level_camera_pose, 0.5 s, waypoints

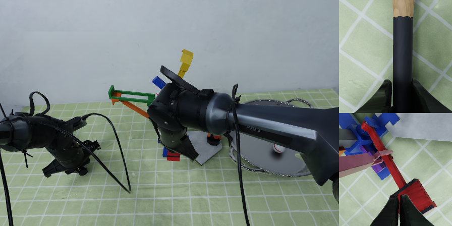R -18 441 325, -4 95 32, 68 26 -68, 0. L -292 518 323, -15 96 23, 82 -1 58, 15. Camera 547, -5 70 71, 100 7 0
R495610331496595532568526432000 L427630331485596523582499558015

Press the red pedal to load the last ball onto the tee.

R496610331496595532568526432000 L427632330485597521581499559000
